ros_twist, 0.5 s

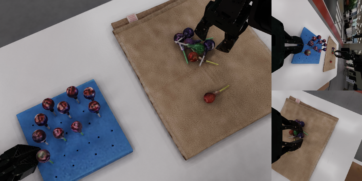R 548 -334 29, 11 1 -99, -88 -47 -10, 34. L 491 147 27, 29 -73 -62, -94 -34 -3, 0. Camera 236 38 745, 36 -19 -91, -46 -89 0

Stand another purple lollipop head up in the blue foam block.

right_twist: {linear: {x: 0.000, y: -0.002, z: -0.004}, angular: {x: 0.00, y: 0.00, z: 0.00}}
right_gripper: {position: 0.035}
left_twist: {linear: {x: 0.000, y: 0.000, z: 0.000}, angular: {x: 0.00, y: 0.00, z: 0.00}}
left_gripper: {position: 0.000}
